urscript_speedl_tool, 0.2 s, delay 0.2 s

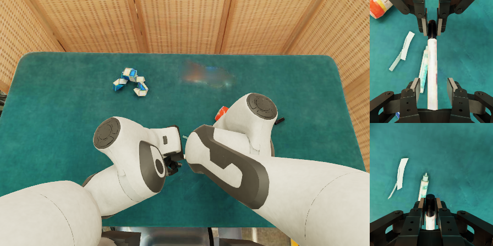R 77 741 192, -26 97 -5, 17 0 -99, 14. L -20 739 174, 40 91 6, 17 -1 -99, 38. Camera 858, 1 93 37, 100 -1 0

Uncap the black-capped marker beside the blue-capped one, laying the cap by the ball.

speedl(in_tool([0.000, 0.000, 0.000, 0.00, 0.00, 0.00]), a=5) # right
rq_move(255) # right
speedl(in_tool([0.001, 0.000, 0.005, 0.00, 0.00, -0.01]), a=5) # left
rq_move(254) # left
